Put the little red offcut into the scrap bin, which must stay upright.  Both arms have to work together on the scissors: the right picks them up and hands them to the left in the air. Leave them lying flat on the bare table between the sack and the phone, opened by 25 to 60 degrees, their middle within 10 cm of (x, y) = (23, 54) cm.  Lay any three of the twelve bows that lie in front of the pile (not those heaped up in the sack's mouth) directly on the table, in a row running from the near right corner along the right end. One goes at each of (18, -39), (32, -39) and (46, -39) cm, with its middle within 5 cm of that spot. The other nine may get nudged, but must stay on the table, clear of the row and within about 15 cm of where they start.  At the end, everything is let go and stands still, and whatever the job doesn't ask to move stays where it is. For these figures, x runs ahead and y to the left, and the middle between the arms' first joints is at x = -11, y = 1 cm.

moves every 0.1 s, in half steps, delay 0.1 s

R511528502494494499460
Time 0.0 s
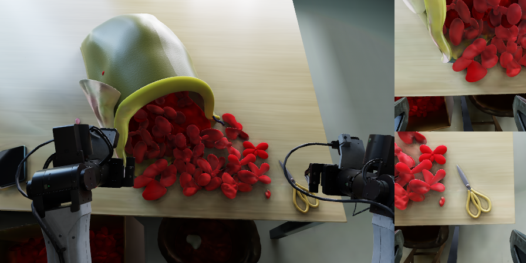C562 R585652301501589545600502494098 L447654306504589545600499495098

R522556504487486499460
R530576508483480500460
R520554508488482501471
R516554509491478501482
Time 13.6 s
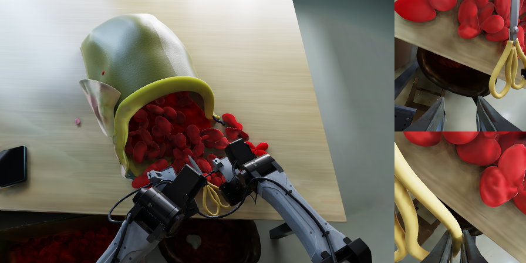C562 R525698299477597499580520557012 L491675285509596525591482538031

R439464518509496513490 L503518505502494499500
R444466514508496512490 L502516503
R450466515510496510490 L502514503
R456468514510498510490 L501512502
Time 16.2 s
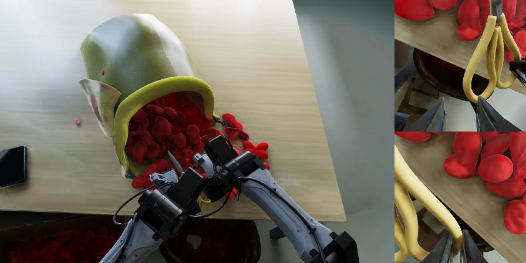C562 R511693302470595502576523561012 L492680286508596526590481540031

hold
L505514504503496498500
L510524508503492498500
L509530506502490499500
L506526505503488501500
L506522505503490501500
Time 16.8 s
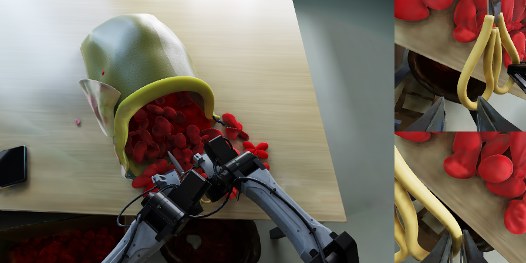C562 R511693302470595502576523561012 L494684287510595529588478542031

L502514503501492502500
L501514504500494500500
L499516506
L499520506
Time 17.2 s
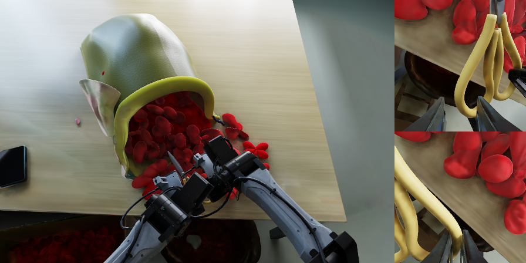C562 R511693302470595502576523561011 L495686288509595531587477544031

L499520506
L499514506
L498510504
L498506504
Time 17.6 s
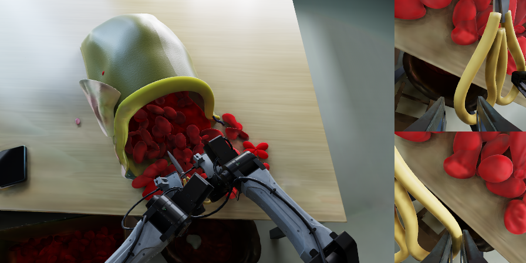C562 R511693302470595502576523561011 L495688288510595531587477544031

L497508502
L497508502
L498506501
L498504501
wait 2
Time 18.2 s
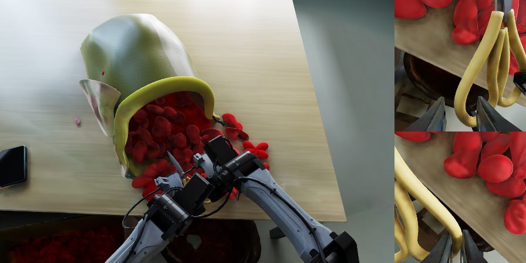C562 R511693302470595502576523561011 L495689288509595530587478544031

hold
L498500501500498500470
L498500501500498500470
L500500500500498500490
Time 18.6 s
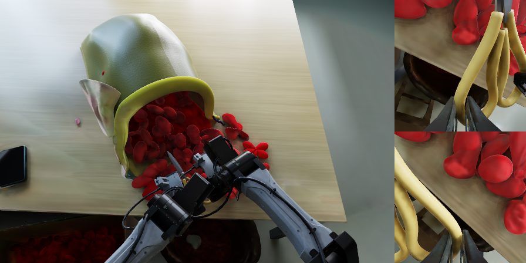C562 R511693302470595502576523561011 L495689288509595530587478545011

L500500500500498500490
L500500500500498500490
R505502507502490499490 L493498500497508502490
R508502512504484499490 L486496497494516502490
R510502522508472497490 L479492498491526501490
R508502526509462499490 L474488498491534504490
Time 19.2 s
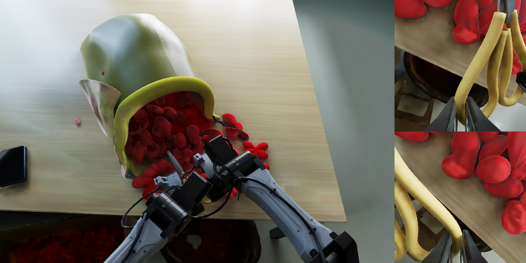C562 R512693303471596504574520564011 L494689288511596527588478542011

R506500523507466500490 L480486499495530503490
R505500521507468500490 L484486499497530502490
R505500521506470501490 L486486500496528501490
R503500522506470501490 L484484501494530502490
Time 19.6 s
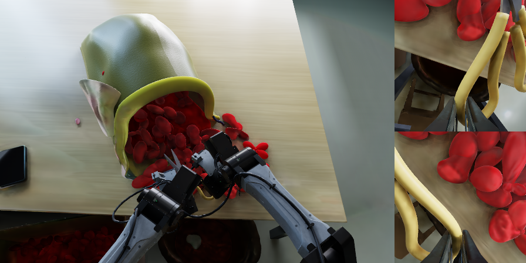C562 R512693306472596505565516574011 L490688288512597522593481532011

R504500517504474502490 L488486501496526501490
R505500518503476501490 L492486503494524499490
R504502519503474501490 L492488503494524499490
R503502518503476501490 L493488505496522498490
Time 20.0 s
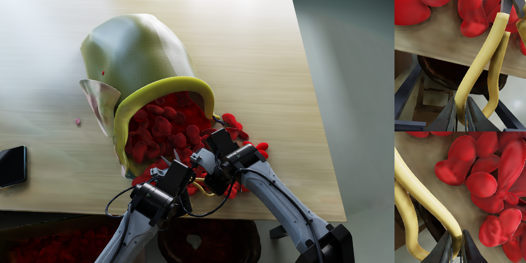C562 R513693309472596505557513581011 L487687288513598517596483522011

R501502512501482502490 L498490504499516498490
R500502507498488501490 L504490502499510498490
R501502504497492502490 L504490502501506497490
R499502506497494502490 L504492502
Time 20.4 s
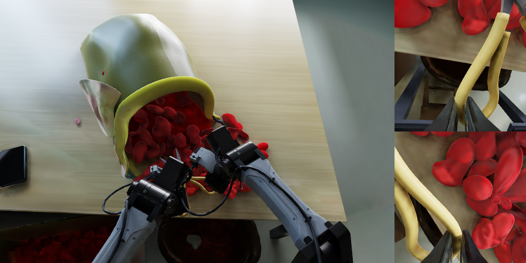C562 R513693310472596505553511584011 L486687288514598515597484518011

R499502503497494502490 L504492502
R499502503497496502490 L506492501
L506492501
R497504499 L503494501
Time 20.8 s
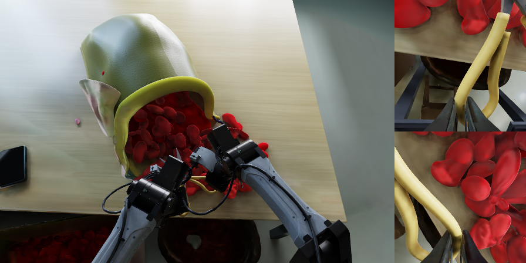C562 R513693310472596505550510586011 L486686288514598514597484517011

R496504498 L503494501
R498504497 L504494502
R498504497 L504494502
R498504497 L504494502
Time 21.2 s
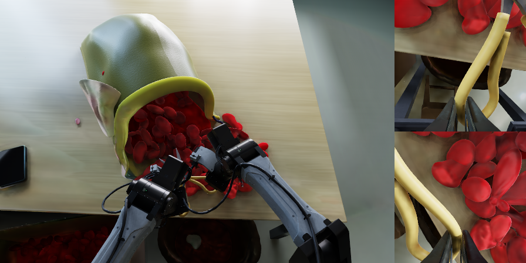C562 R513693310471596504550512586011 L486686288514598514597484517011

R498504497 L504494502
R501504497 L504496502
R501504497 L504496502
R499504498 L504496502
R501504497 L504496502
R501504497 L502496503
R501504497497500499525 L501496502
R501504497497500499525 L503496501
R502504499499500498517
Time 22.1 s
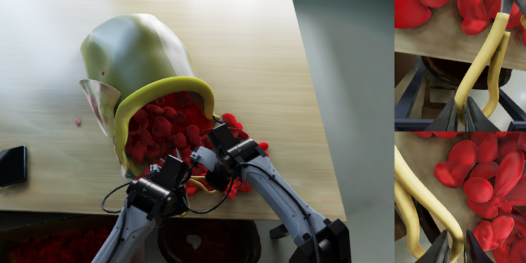C562 R512693309469595502550515585034 L486686288514598515597483515011

R508502504504500495500
R509502506505500494500
R509502506503500493500
R521474502503500493500
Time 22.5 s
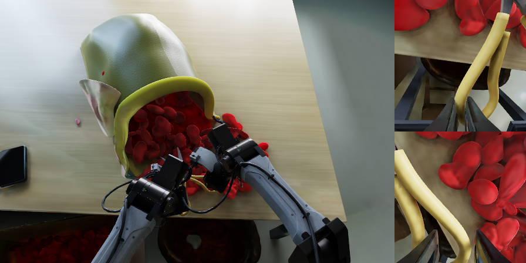C562 R512693309469595501550515585035 L486685288515598515597483515011

R529444504504500495500
R549450505509502499500
R570468503511504502500
R586486487510504500500 L499504498
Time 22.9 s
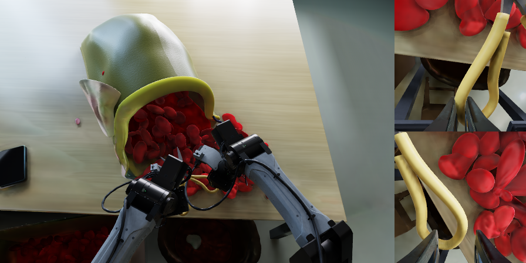C562 R518689309471596500552516584035 L486685288515598515597483516011

R590502479508514497500 L483502500498486497490
R587516481508524497500 L468500503497474492490
R567518488507524495500 L467500501497472492490
R562524491505532494500 L458506500498466490490
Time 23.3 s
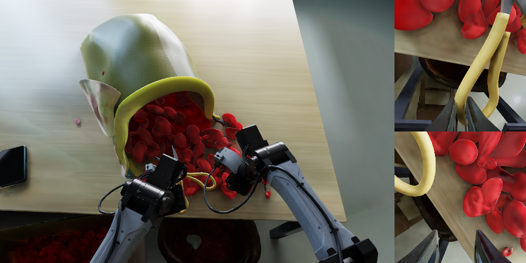C562 R532691306472596504561514578035 L483683289516597518595479525011

R555528496505542494500 L450510498496462488490
R560532495504550492500 L438508499497456485490
R559532498503554491500 L437506500497454485490
R559532498503556491500 L431506502499456484490
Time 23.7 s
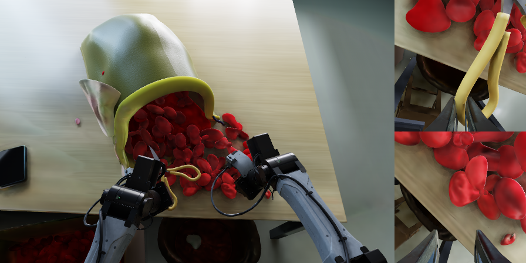C562 R539697306477597511576511564035 L474683290518595524584472546011

R560532500502558492500 L426506502499456484490
R557528497502556492500 L422508503500462486490
R552524498502552492500 L422508503501468487490
R545520498502544492500 L431510502501476487490
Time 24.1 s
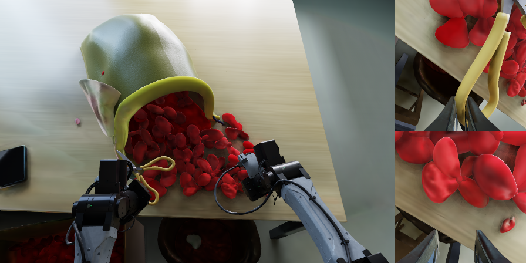C562 R546703306484597515590509543035 L460682292518593531566465566011

R545520498503542493500 L431510502500486490490
R543520499504540492500 L429512503502494492490
R545520498504540492500 L425514504500498493490
R535512498504530492500 L450510505499504496490
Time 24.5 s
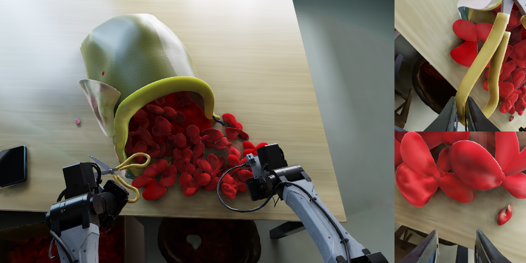C562 R551707306489598517597507525035 L446682292517592535555462575011

R537512497503530493500 L450504508501510497490
R538514498504532495500 L439496510503512498490
R543518499503538493500 L420498511502510499490
R535514498503530493500 L447500508502512499490
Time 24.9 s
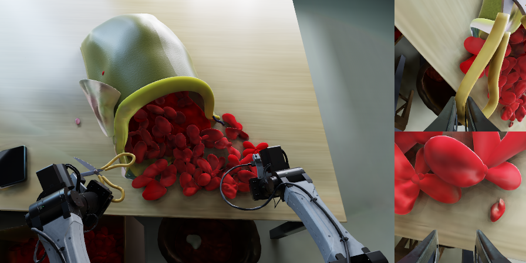C562 R555709306493598517599505511035 L435683293517592535553462576011

R535516498503530493500 L447498508503514498490
R538522495500532493500 L438496509503514498490
R544528494500536493500 L420500511503512498490
R535522495500528493500 L445502509501512497490
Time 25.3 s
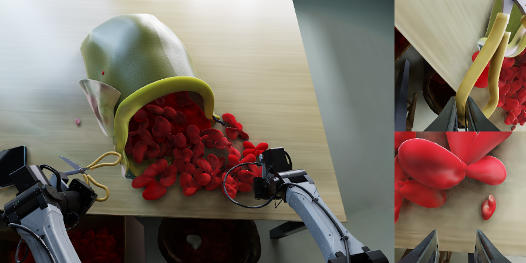C562 R559711307496598519600504497035 L423683294517592535554462575011

R537526494497530492500 L447504508502512496490
R538530495497532492500 L436502510503510498490
R544536494497536492500 L419504513503508498490
R536530489495530493500 L444506507502508496490
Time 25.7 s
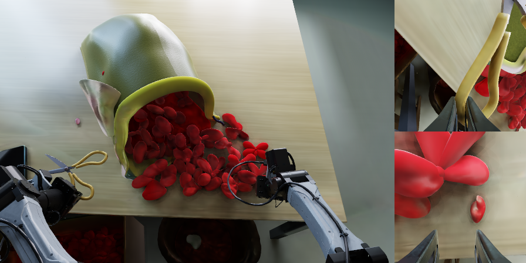C562 R563714307500598518598503483035 L412683295517592535555462575011

R528520491497520492500 L448518509501510494490
R519514492498512494500 L445526511503510493490
R516512491498508494500 L430538515503508493490
R514512493498506494500 L451532510503508493490
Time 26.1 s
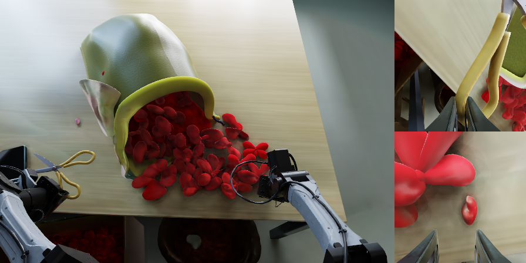C562 R564716307502598517597502476035 L401688296519592533555462575011

R514512493498504494500 L463544513504508495490
R513508494 L468556520505506494490
R508504497 L466576521504506492490
R504502499 L482566510500504490490
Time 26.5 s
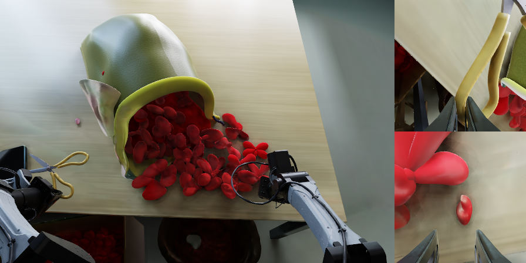C562 R566717306505599516597500475035 L395694299518592535556461573011

L499574506498504487490
L508584504500504486490
L510604508499504484490
L517586500497504482490
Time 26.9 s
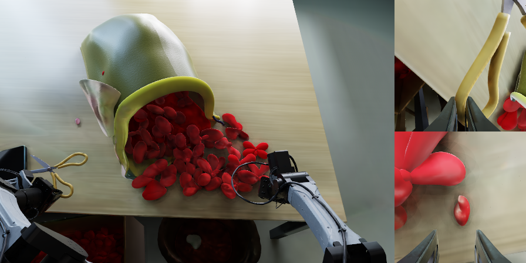C562 R566717306505598516597499474035 L392704301519592535556461573011

L520578501496504483490
L518572505500504486490
L518574505500504486490
L522574500497504482490
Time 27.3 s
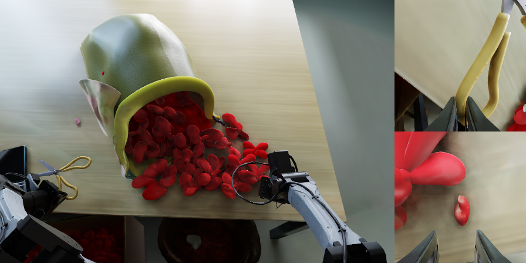C562 R566717306505598516597499474035 L391713302520591535555460573011

L522562500497502485490
L522548500498502487490
L523542498498502487490
L523542498498502487490
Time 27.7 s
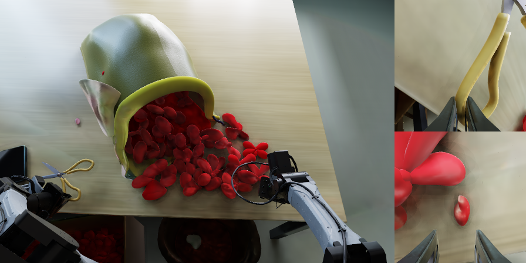C562 R566717306505598516597499474035 L391718302522591534555460573011

L523544498498502487490
L527546496498502487490
L527544496498504487490
L527544496498504487490
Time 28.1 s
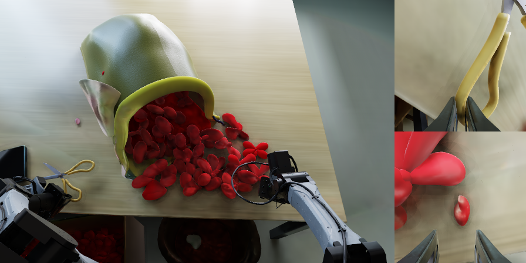C562 R566717306505598516597499474035 L391721302522591534555460573011

L525538497498502487490
L525532497498504487490
L525526497498504487490
L525526497499504488490
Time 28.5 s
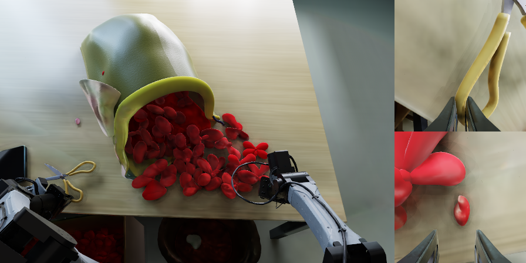C562 R566717306505598516597499474035 L391723302522591534555460573011

L525524497499502488490
L525524497499502488490
L520520498499502488490
L514512500500502493490
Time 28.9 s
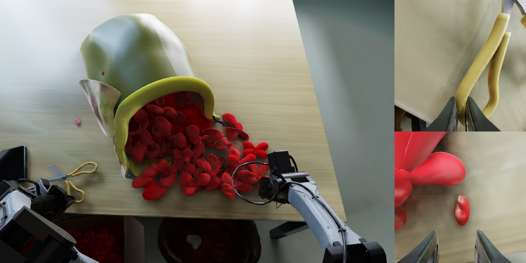C562 R566717306505598516597499474035 L393726302526591533553458574011

L508504502
L506500501
hold
hold
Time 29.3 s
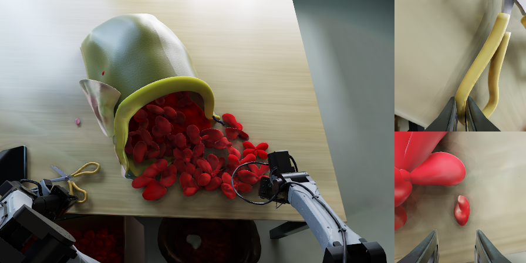C562 R566717306505598516597499474035 L394726302527590534553457573011

hold
hold
R505522504 L499498498500502500517
R510546508 L498496497500502500517
R510554500 L497490495500500500513
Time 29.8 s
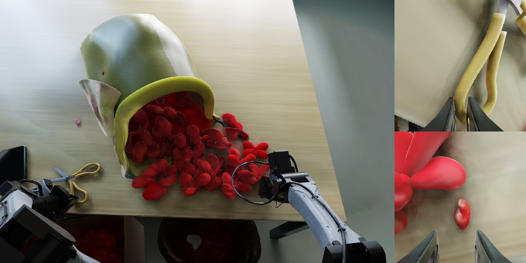C562 R567720308505598519596500473035 L394726302528590534553456572026

R507548495 L492484491
R502530499 L480458482
R501520502 L470436477499500506500
R500512500 L457432484504498512500
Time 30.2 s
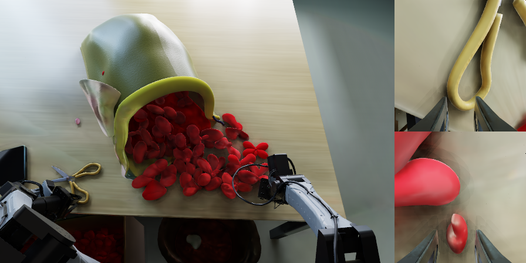C562 R568726308506598517596499473035 L397724300534589531551455573026

R499506498 L451428485507498517500
L458428485506498515500
L459430487505500514500
L460438488505498514500
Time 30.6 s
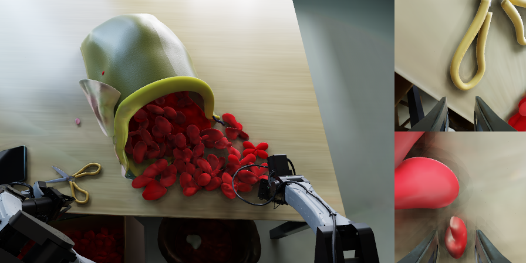C562 R568727308506598517596499473035 L394717298533589532551455573026

L463446489503498515500
L468450488503498515500
L469450490503498515500
L468452488503498515500
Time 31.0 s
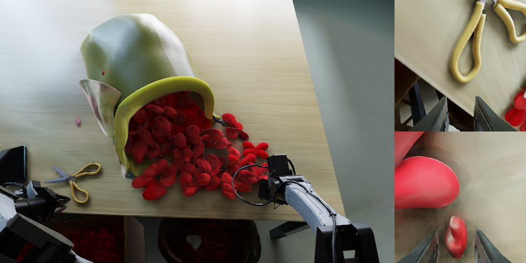C562 R568727307506598516597499474035 L392713297533589532552454572026

L468452488502498513500
L468454488502498513500
L470460492503498515500
L473466492502498513500
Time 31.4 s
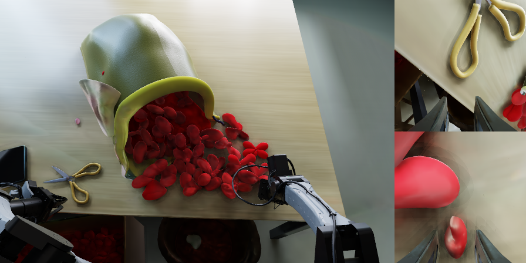C562 R568727307506598516597499474035 L391710296533589533552454572027

L475468493502496513500
L475470493502496513500
L475470493502496513500
L475470493502496513500
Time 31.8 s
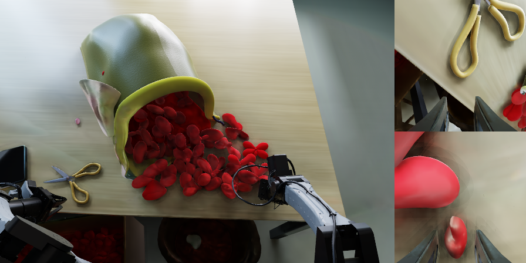C562 R568727307506598516597499474035 L391710296532589533552454572027

L477474494501496512500
L485484496498498508500
L494496495
L499504496
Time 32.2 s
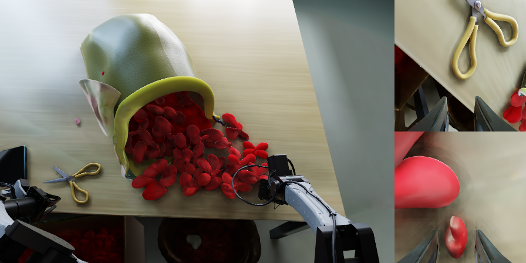C562 R568727307506598516597499474035 L388706296527590535554456572027

L501504497
hold
hold
hold
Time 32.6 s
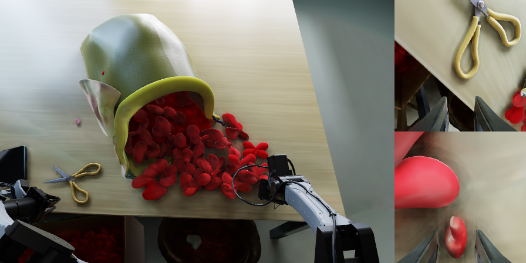C562 R568727307506598516597499474035 L388706295527590534554457572027

R500500500500500500495
R500500500500500500495
R500500500500500500490
R500500500500500500490
R500500500500500500490
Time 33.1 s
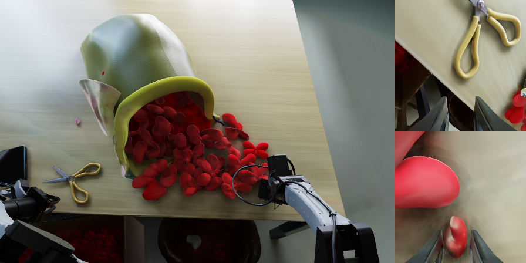C562 R568727307506598516597499474022 L388706295527590534554457572027

R500500500500500500490
R500500500500500500491
R500500500500500500492
R500500500500500500492
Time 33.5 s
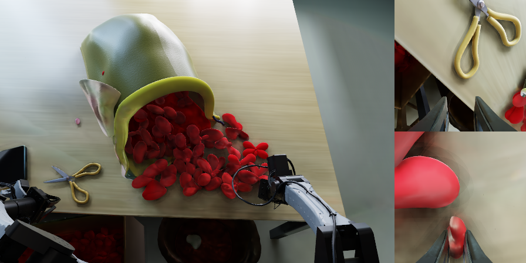C562 R568727307506598516597499474016 L388706295527590534554457572027

R500500500500500500495
R500500500500500500495
R495468489500498500505
R488436476
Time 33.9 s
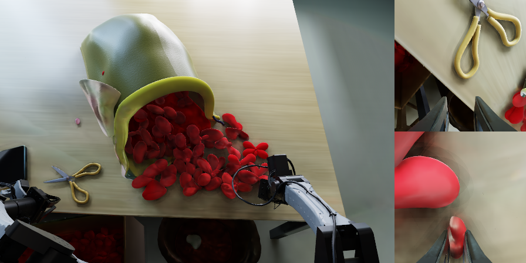C562 R568727307506599516597498474016 L388706295527590534554457572027

R473422465506486501500
R456420472514474503500
R453438471513470501500
R449470455506462501500
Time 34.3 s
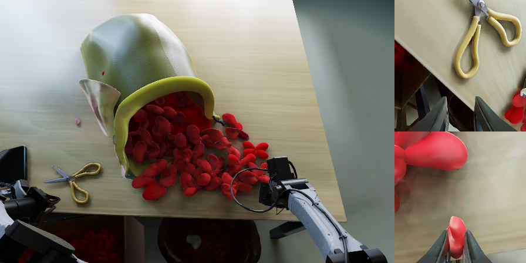C562 R564716301504598518599499483016 L388706295527590534554457572027

R442490448503456501500
R437496441503450501500
R435496441504446502500
R436496442504446502500
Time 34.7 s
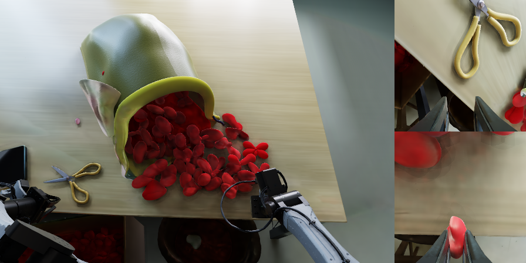C562 R555717291500598519600498507016 L388706295527590534554457572027

R434496443504446502500
R434498443505446504500
R434498443505448504500
R434496446506448505500
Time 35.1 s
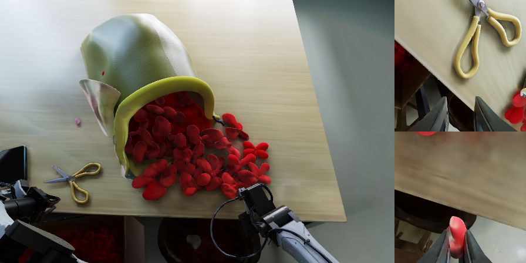C562 R544718281494598518593499536016 L388706295527590534554457572027

R434496446506448505500
R435500445506448505500
R434506443503448505500
R439522447503452505500
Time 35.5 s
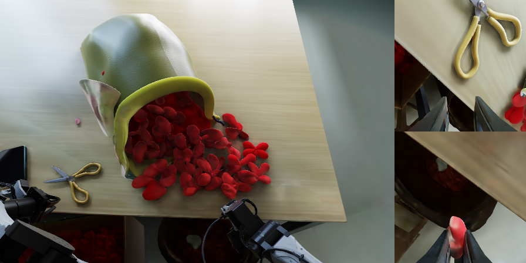C562 R533719272488598518579499561016 L388706295527590534554457572027

R443538449503456505500
R460540457500464500500
R479556466496476498500
R485568479498484501500
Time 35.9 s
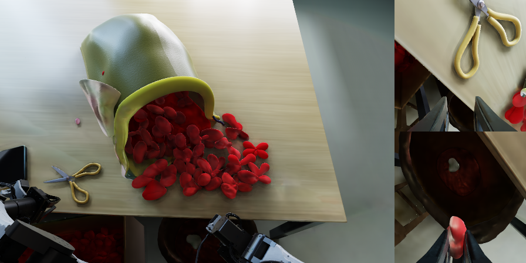C562 R525726267481597517565499576016 L388706295527590534554457572027

R492582478497488499500
R500560478495490496500
R501560484497492495500
R494564492
